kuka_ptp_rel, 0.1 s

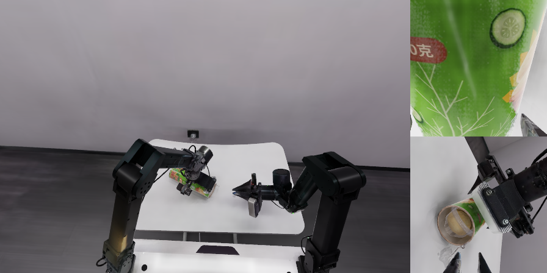R joints 16 113 23 56 -62 -100, 260 -80 104, 15 95 -27, 44 18 88, 15. L joints -35 117 70 -30 -15 82, 342 103 45, 26 7 -96, -87 46 -20, 88. Camera -113 57 886, 64 -1 -77, 1 -100 2

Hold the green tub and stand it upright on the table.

R: GRIP(14.5)
L: PTP_REL {A1 0.06, A2 0.34, A3 -0.10, A4 0.47, A5 0.00, A6 0.06}
